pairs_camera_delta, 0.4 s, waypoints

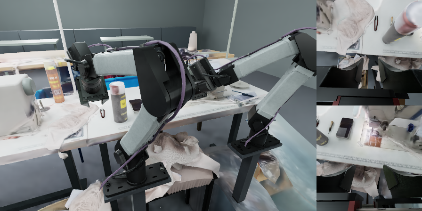R 132 -34 842, -42 8 91, 87 -24 42, 86. L -249 -12 689, -30 24 92, 91 -20 35, 45. Camera 480, 0 -89 -46

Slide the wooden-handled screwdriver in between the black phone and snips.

R: position x=+0 y=+0 z=+0 rotation rx=+0.0 ry=+0.0 rz=+0.0 grip=+1 | L: grip=+42
